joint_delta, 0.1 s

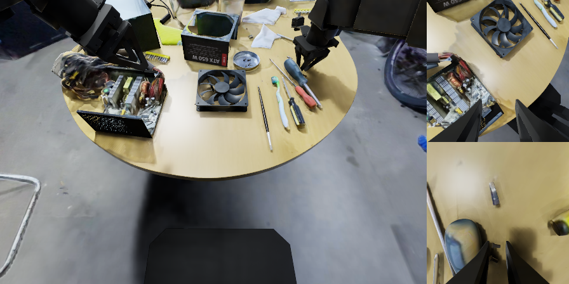R joints -83 27 109 -51 -101 -3 69, 708 -248 12, 0 1 -100, 35 -94 0, 20. L joints 77 -56 -73 114 97 13 -69, 522 169 178, 17 -45 -88, -68 -69 23, 39. Torso joints 120. Base. Camera 219 25 407, 50 0 -87, 0 -100 0

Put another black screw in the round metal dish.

R501501499500502495497480 L500500500500500500500501 B500500500
